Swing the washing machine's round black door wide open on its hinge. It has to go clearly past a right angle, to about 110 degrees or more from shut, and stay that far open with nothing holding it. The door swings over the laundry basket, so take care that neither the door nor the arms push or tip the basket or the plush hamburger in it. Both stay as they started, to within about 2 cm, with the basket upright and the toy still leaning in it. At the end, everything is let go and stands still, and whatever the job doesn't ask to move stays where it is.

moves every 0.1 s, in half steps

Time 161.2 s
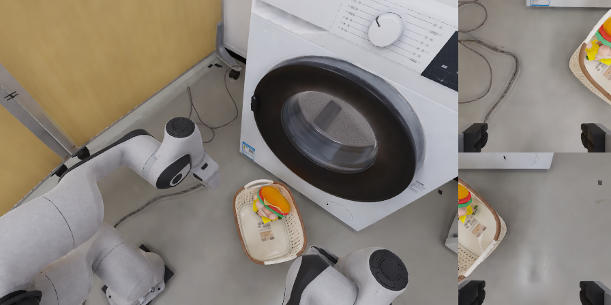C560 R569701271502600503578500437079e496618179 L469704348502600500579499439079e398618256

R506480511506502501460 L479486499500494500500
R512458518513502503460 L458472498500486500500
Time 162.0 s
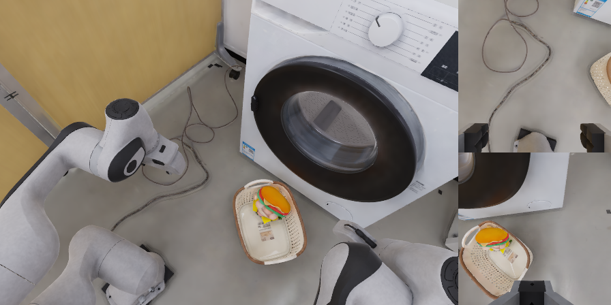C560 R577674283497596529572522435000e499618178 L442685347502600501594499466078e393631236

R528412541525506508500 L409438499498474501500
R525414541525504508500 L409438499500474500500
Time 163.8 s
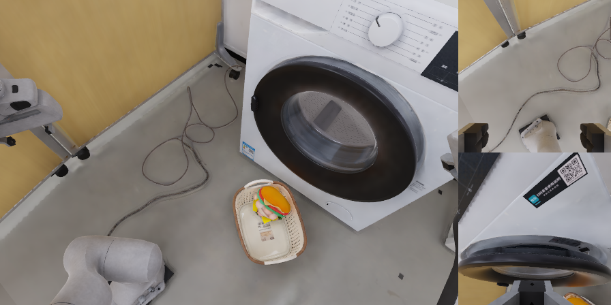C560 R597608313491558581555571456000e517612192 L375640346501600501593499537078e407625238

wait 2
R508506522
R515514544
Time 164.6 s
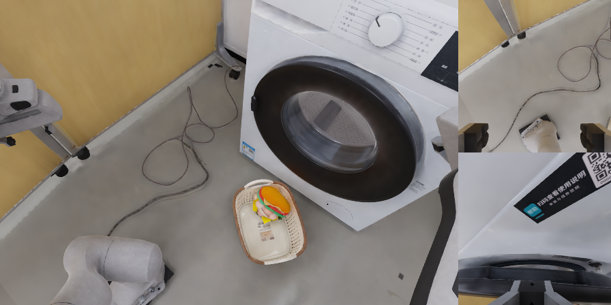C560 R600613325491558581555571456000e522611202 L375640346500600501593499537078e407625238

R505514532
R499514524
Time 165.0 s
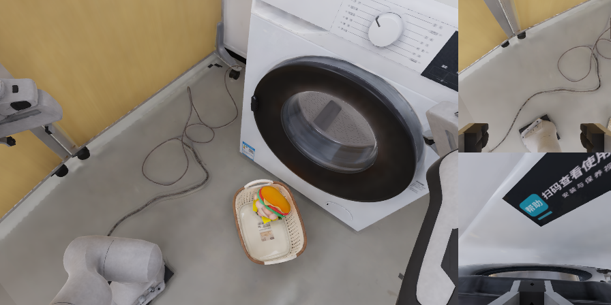C560 R600617332491558581555571456000e524611206 L375640346500600501593499537078e407625238

R497516518
R495510509
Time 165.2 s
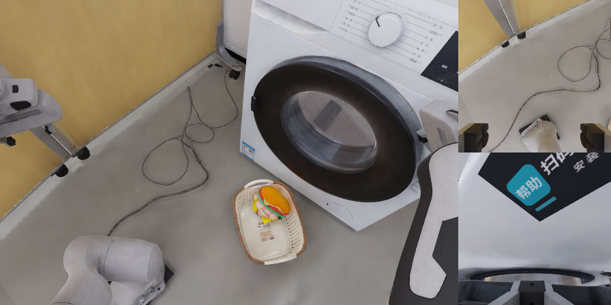C560 R600619334491558581555571456000e524611207 L375640346500600501593499537078e407625238

R492508506
R489512509
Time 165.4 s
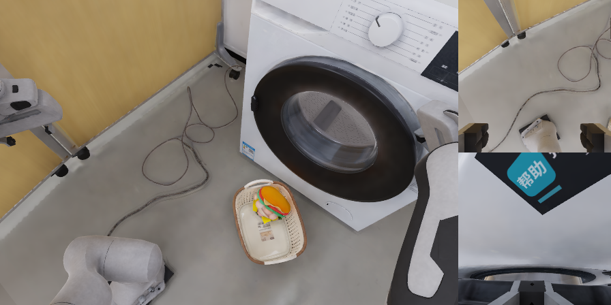C560 R599620334491558581555571456000e524611207 L375640346500600501593499537078e407625238

R491512508
R493508503
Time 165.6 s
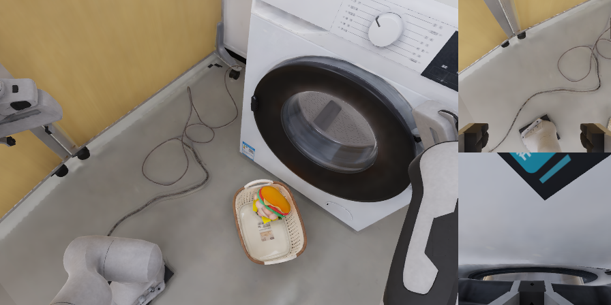C560 R598621335491558581555571456000e524611207 L375640346500600501593499537078e407625238

R493508503
R492508506
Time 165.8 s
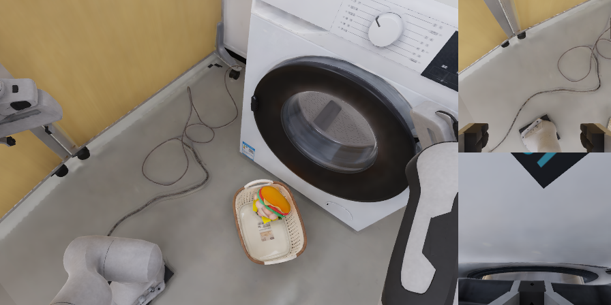C560 R598622335491558581555571456000e523611207 L375640346500600501593499537078e407625238

R494508505
R494506502
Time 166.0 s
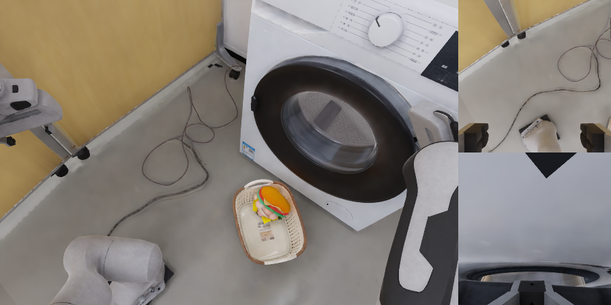C560 R597622336491558581555571456000e523611207 L375640346500600501593499537078e407625238

R496504501
hold
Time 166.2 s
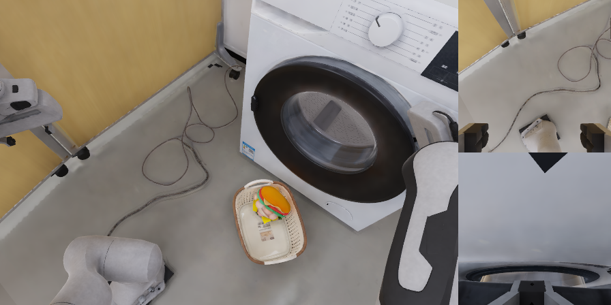C560 R597622336491558581555571456000e523611207 L375640346500600501593499537078e407625238

hold
R489502493
R482502484
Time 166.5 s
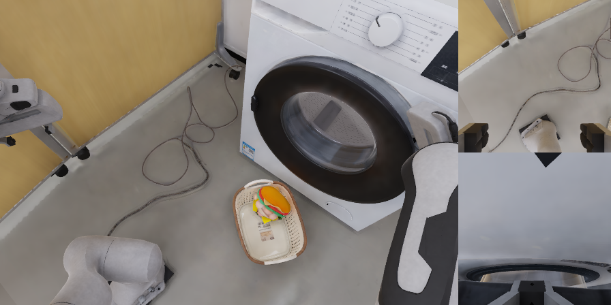C560 R596622335491557581555571456000e523611205 L375640346500600501593499537078e407625238

R471502470
R466502464
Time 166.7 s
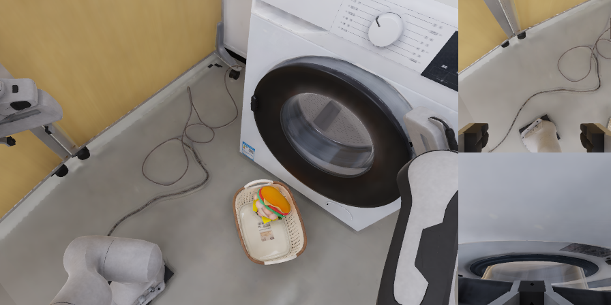C560 R593622332491557581555571456000e521611201 L375640346500600501593499537078e407625238

R458502457
R454502452
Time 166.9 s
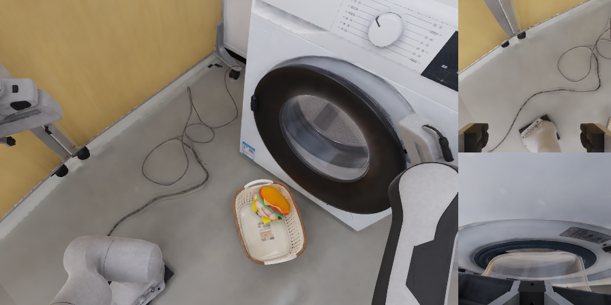C560 R588622328490557581555571456000e518612196 L375640346500600501593499537078e407625238

R448502452
R450504453
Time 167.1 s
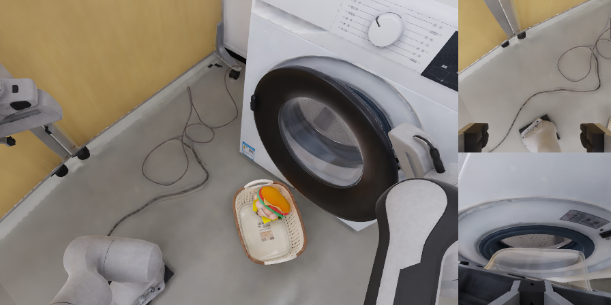C560 R583622323490557581555571457000e514613190 L375640346500600501593499537078e407625238

R448504457
R449504459
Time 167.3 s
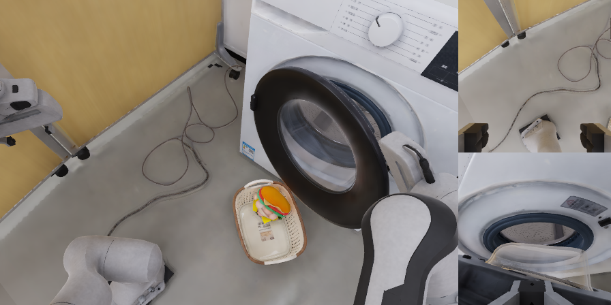C560 R577622319490557581555571457000e511614184 L375640346500600501593499537078e407625238

R446502461497500500500
R444502463497498503500
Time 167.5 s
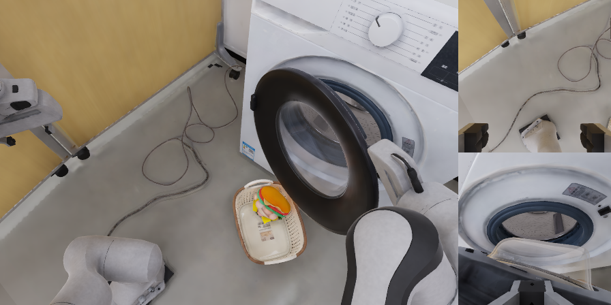C560 R571623315490558581555571457000e508616179 L375640346500600501593499537078e407625238

R443502464497496503500
R442502467497496503500
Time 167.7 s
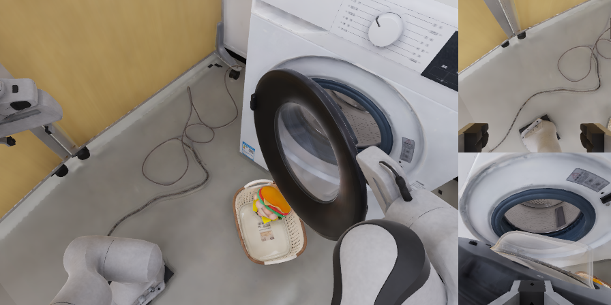C560 R567623312488558581555572457000e506617176 L375640346500600501593499537078e407625238

R441502468497496503500
R441502471498496504500
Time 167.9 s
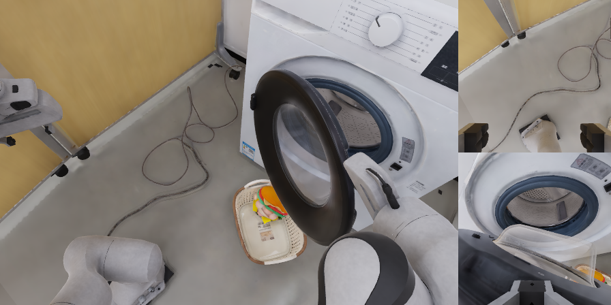C560 R560623309486558580555572458000e503619171 L375640346500600501593499537078e407625238

R439502472498496504500
R437500476
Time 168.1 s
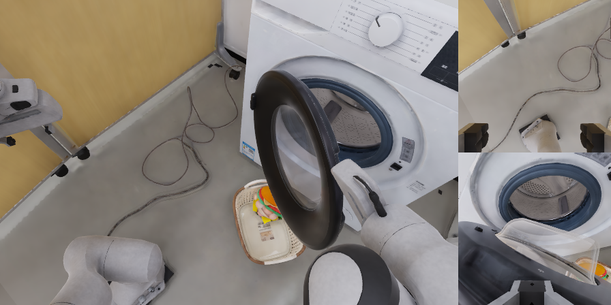C560 R552623306484558580555572458000e500623166 L375640346500600501593499537078e407625238

R434500481497496503500
R434500481498496504500
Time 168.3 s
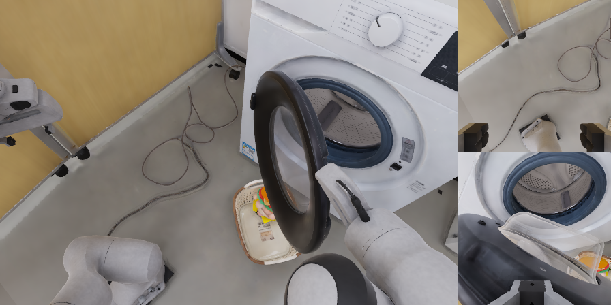C560 R547623304483559579555572458000e498624164 L375640346500600501593499537078e407625238

R435500483498496504500
R436498485498496504500
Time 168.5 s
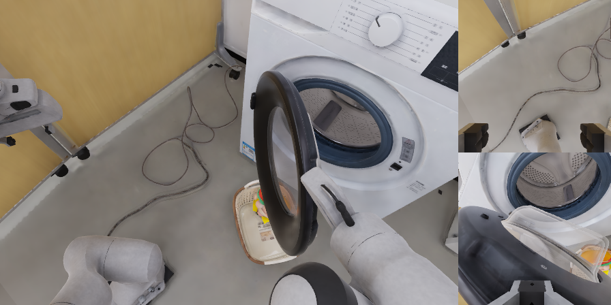C560 R538623302480559578555573459000e496627160 L375640346500600501593499537078e407625238

R433498487498496504500
R433498490498494504500
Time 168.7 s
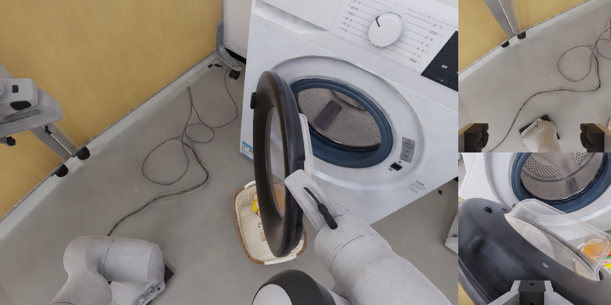C560 R531623301477559577555573460000e495629158 L375640346500600501593499537078e407625238

R433498493498496504500
R431498494498496504500
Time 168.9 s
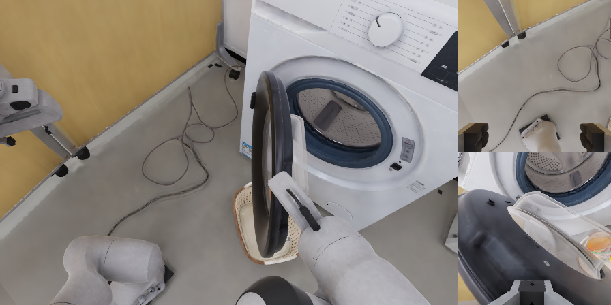C560 R526623300476559577554574460000e495631157 L375640346500600501593499537078e407625238

R433498497498496504500
R432498498498496504500
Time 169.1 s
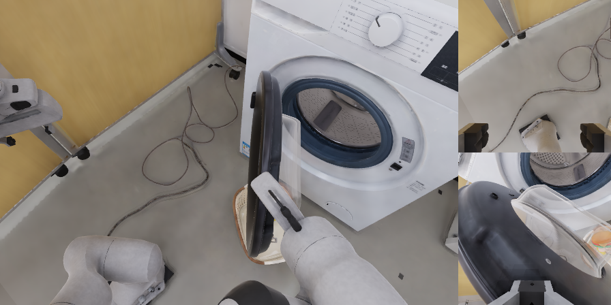C560 R517622300473559576554574461000e494632155 L375640346500600501593499537078e407625238

R433498503498496504500
R431496504498496504500
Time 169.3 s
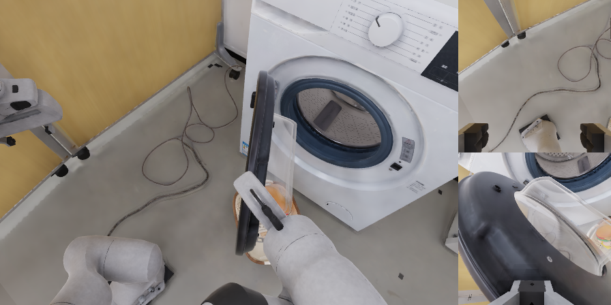C560 R510622300471560575554575461000e494633154 L375640346500600501593499537078e407625238

R432496508498496504500
R433496510500496503500
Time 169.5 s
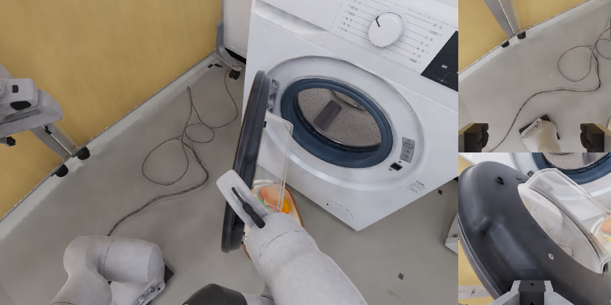C560 R503622301469560574554575462000e493633154 L375640346500600501593499537078e407625238

R433496516500496503500
R433496518498496504500
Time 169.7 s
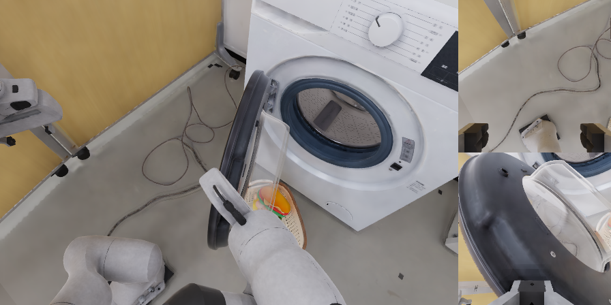C560 R496622302467560573553576462000e493633154 L375640346500600501593499537078e407625238

R434496523498494504500
R436494523498494504500
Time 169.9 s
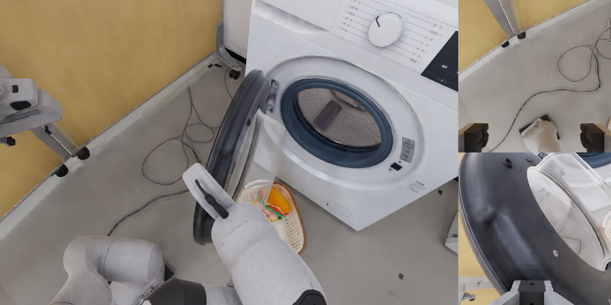C560 R489622304465560572553576463000e494632156 L375640346500600501593499537078e407625238

R436496526498496504500
R436494529498496504500
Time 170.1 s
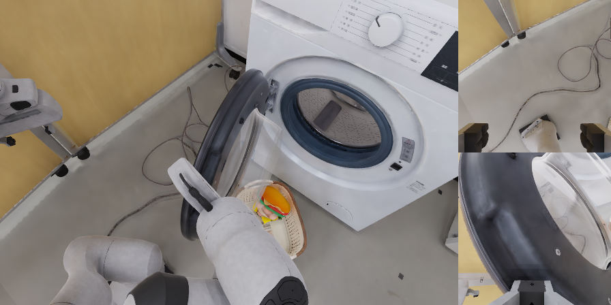C560 R484622306464560571553576463000e494630157 L375640346500600501593499537078e407625238

R435496531
R438496532498496504500
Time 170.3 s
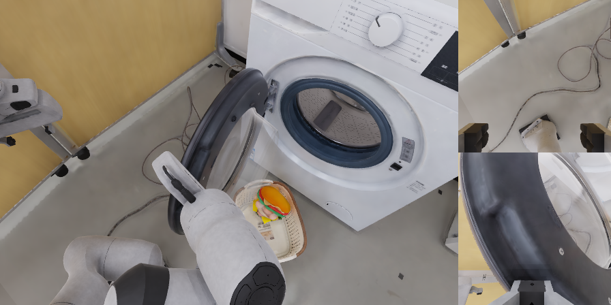C560 R476622310462560570553577464000e494628161 L375640346500600501593499537078e407625238

R439496536498496504500
R440494538498494504500
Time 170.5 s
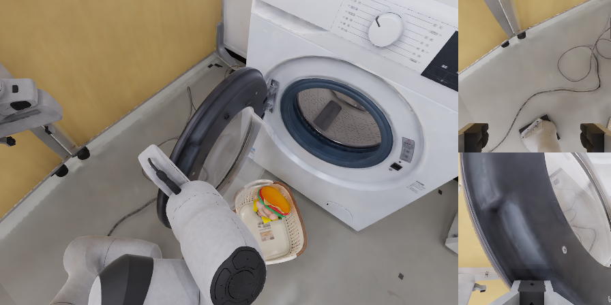C560 R469622313459560569553577464000e494626164 L375640346500600501593499537078e407625238

R441494542498496504500
R444496542498496504500
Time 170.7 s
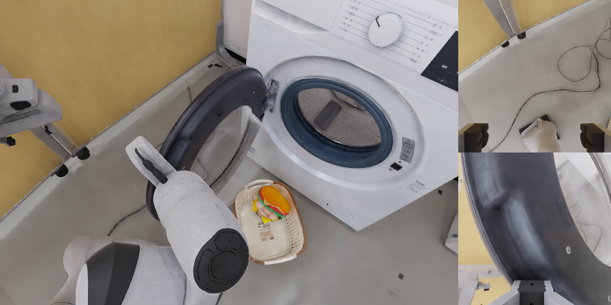C560 R465622316458560568552578464000e494624167 L375640346500600501593499537078e407625238

R445496544500496503500
R445496547498496504500
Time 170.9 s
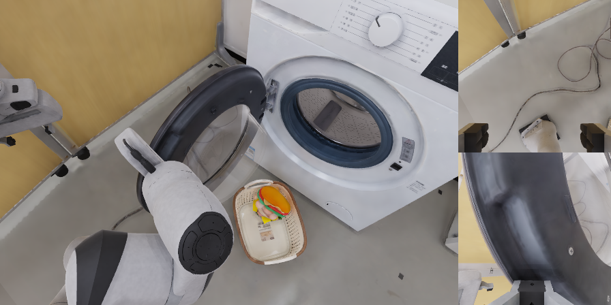C560 R458622321456559567552578465000e494621173 L375640346500600501593499537078e407625238

R448496550498496504500
R449496551498494504500
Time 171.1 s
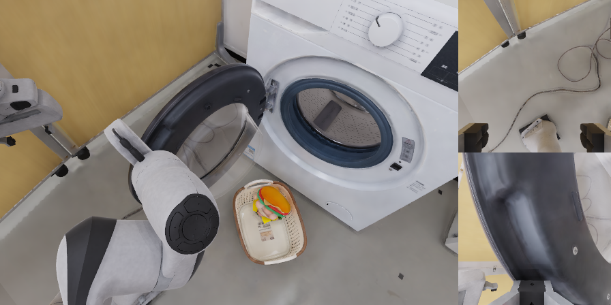C560 R452622326453559566551579466000e495618179 L375640346500600501593499537078e407625238

R453496553
R454496555500496503500
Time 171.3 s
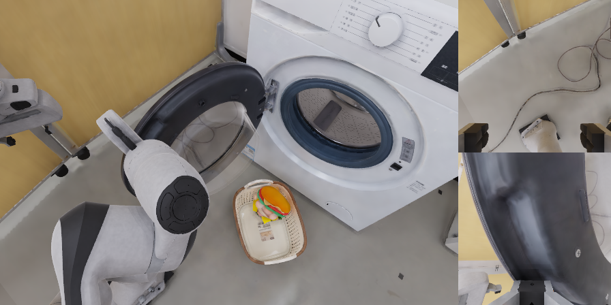C560 R447622331452559565551579466000e495616185 L375640346500600501593499537078e407625238

R455496556498496504500
R457496558498496504500
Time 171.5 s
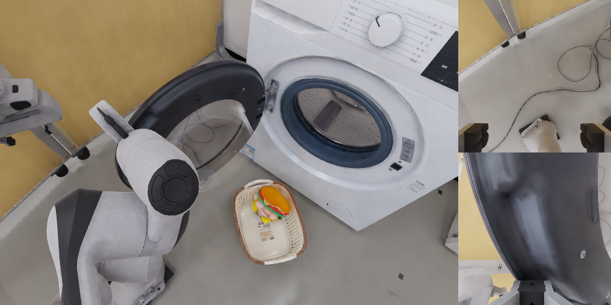C560 R442622336449558563551580467000e496615192 L375640346500600501593499537078e407625238

R461496560498496504500
R462496559
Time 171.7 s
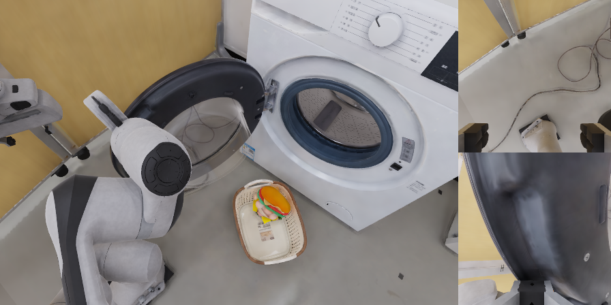C560 R438622342448558562550580467000e498614200 L375640346500600501593499537078e407625238

R479496538
R485494533500498500500
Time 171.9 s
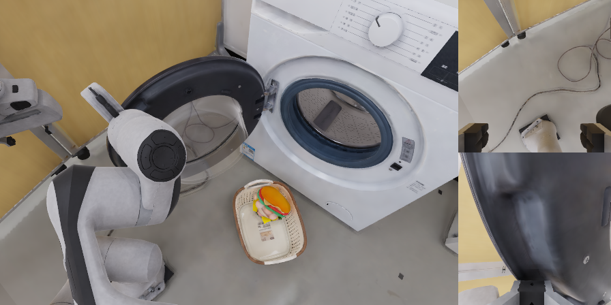C560 R436622346447558562550580468000e499613205 L375640346500600501593499537078e407625238

R485494530
R480496536
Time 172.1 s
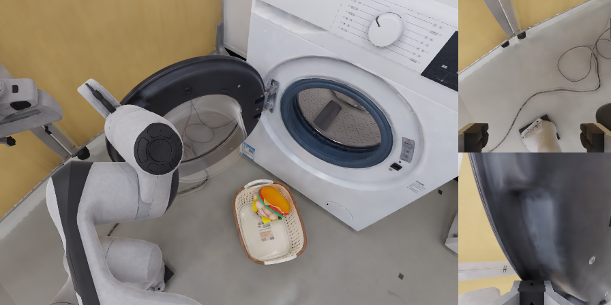C560 R434622348447558562550580468000e500613209 L375640346500600501593499537078e407625238

R488498533
R492498525
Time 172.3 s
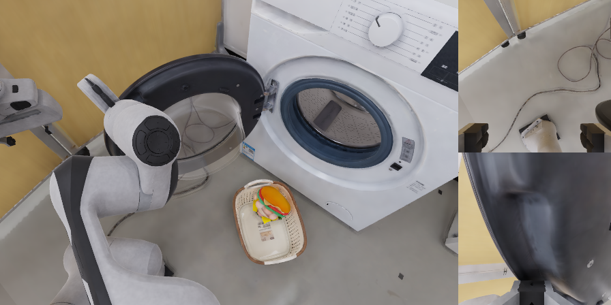C560 R433622351447558562550580468000e502613213 L375640346500600501593499537078e407625238

R492494519
R494496518
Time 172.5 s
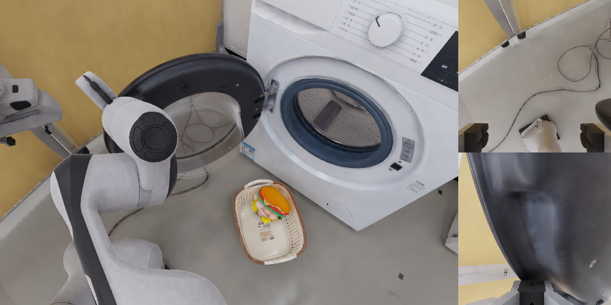C560 R432622353447558562550580468000e503613215 L375640346500600501593499537078e407625238

R495496517
R495496517
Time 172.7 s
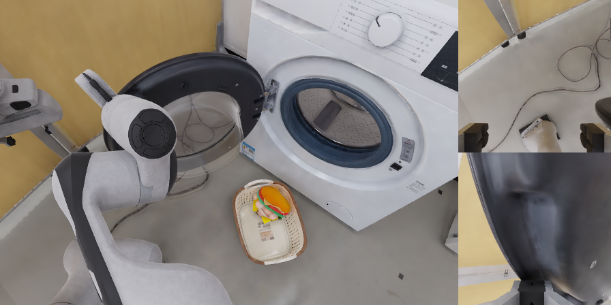C560 R431622354447558562550580468000e504613217 L375640346500600501593499537078e407625238

R495496517
R497496513
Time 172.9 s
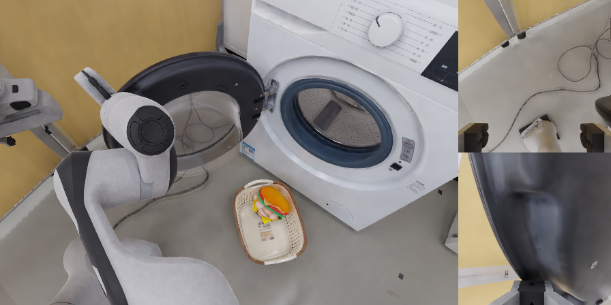C560 R431622355447558562550580468000e505613219 L375640346500600501593499537078e407625238

R501498507
R503496503
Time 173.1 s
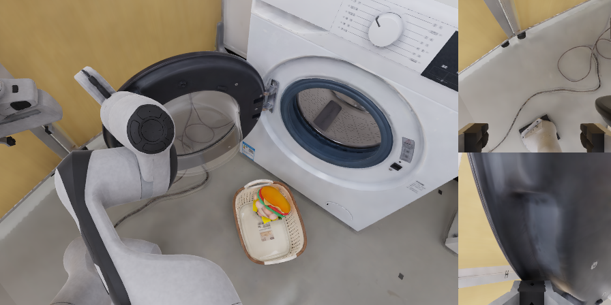C560 R431622356447558562550580468000e505613220 L375640346500600501593499537078e407625238

R503496503
R503496503
R503498503
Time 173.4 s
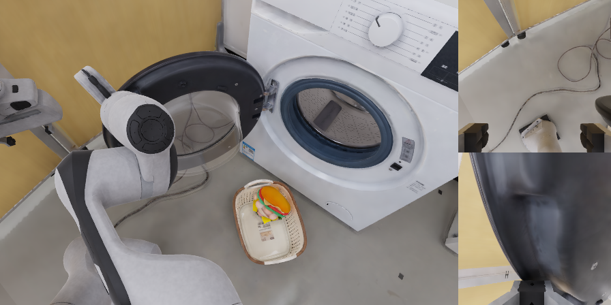C560 R431622356447558562550580468000e505613220 L375640346500600501593499537078e407625238

hold
hold
R516476485
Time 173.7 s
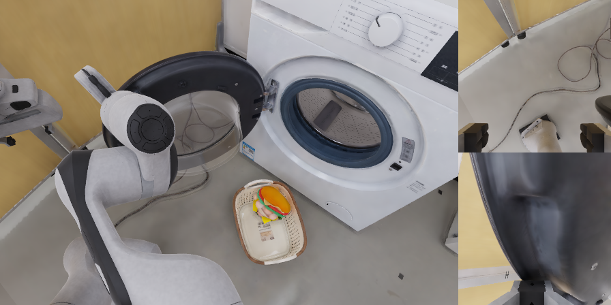C560 R431621356447558562550580468000e505613219 L375640346500600501593499537078e407625238

R531454465
R540434447498500501540
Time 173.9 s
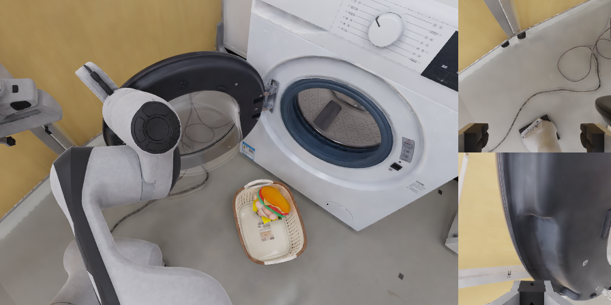C560 R435615352447558562550580468004e502613214 L375640346500600501593499537078e407625238

R539436446498500501540
R535450461500498500540
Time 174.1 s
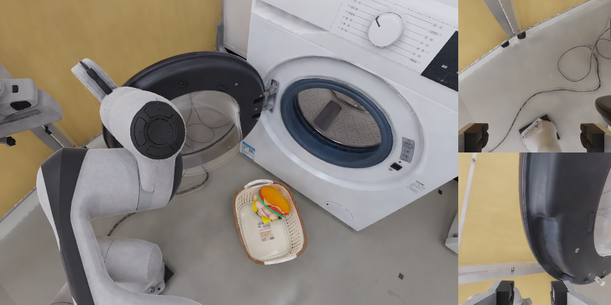C560 R437610348447558562550580467030e500613208 L375640346500600501593499537078e407625238

R532460469500498500540
R512480480498498501531
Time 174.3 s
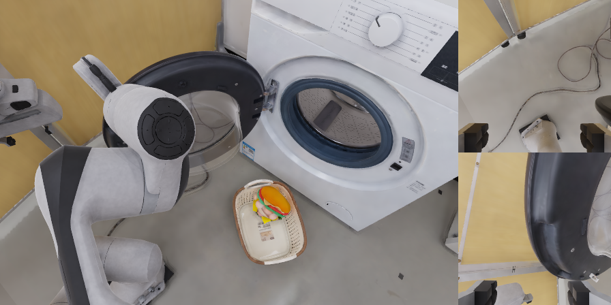C560 R441605345447558562550580467067e499613205 L375640346500600501593499537078e407625238

R504494489500498500519
hold
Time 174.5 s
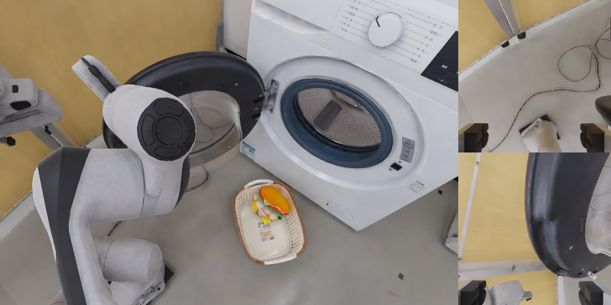C560 R441605344447558561550580467077e499613204 L375640346500600501593499537078e407625238

hold
hold
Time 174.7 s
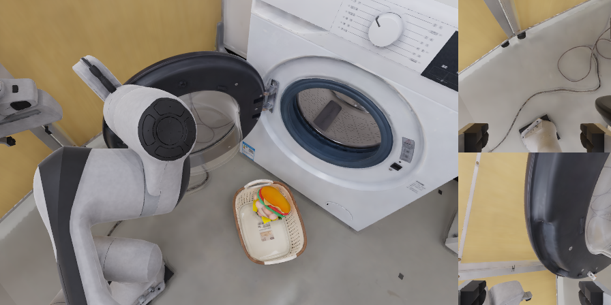C560 R442605344447558561550580467077e499613204 L375640346500600501593499537078e407625238

hold
hold
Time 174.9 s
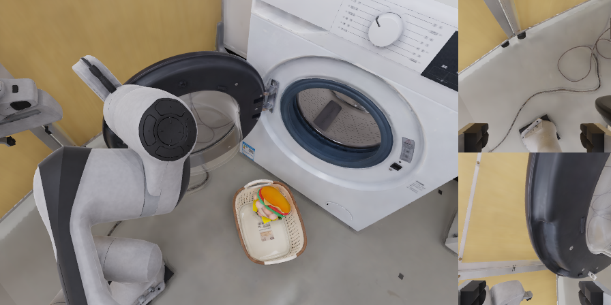C560 R441605344447558561550580468077e499613204 L375640346500600501593499537078e407625238

hold
hold
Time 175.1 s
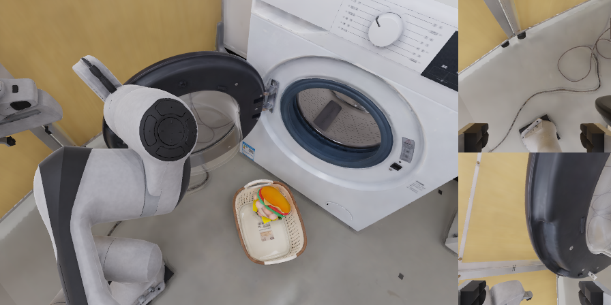C560 R442605344447558561550580468077e499613204 L375640346500600501593499537078e407625238

hold
hold
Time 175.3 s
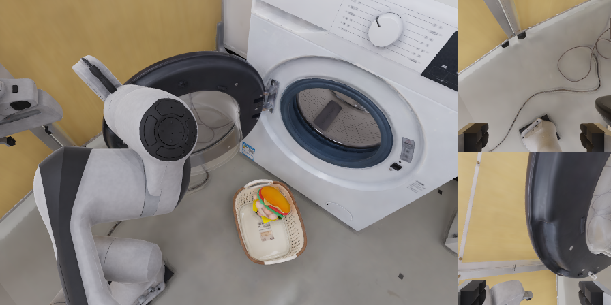C560 R442605344446558561550580468077e499613204 L375640346500600501593499537078e407625238

hold
hold
